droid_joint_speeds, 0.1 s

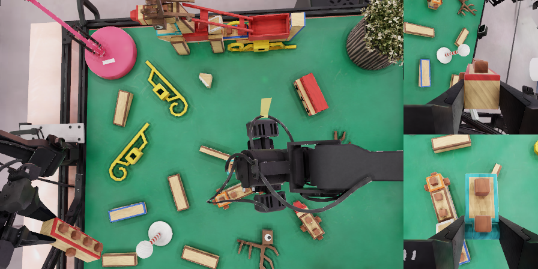R joints 3 100 77 -40 -2 -2, -21 -35 141, -6 46 -88, 100 10 -1, 31. L joints -33 46 72 -72 5 -59, -128 313 321, -47 -53 -71, -75 -19 64, 31. Camera 13 -20 822, 5 13 -99, 0 -99 -13

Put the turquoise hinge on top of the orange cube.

[0.32, 0.69, 0.54, 0.14, -0.15, -0.26, 0.79, 0.00, 0.00, 0.00, 0.00, 0.00, 0.00, 0.79]
